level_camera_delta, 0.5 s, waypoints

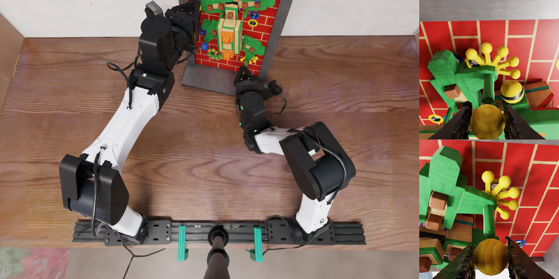R 102 712 484, -5 9 99, 10 99 -9, 23. L -39 493 522, 41 3 91, 4 -100 2, 23. Camera 873, -1 94 34, 100 1 0

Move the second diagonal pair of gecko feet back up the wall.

R504437501502500501489 L497425501504500499489
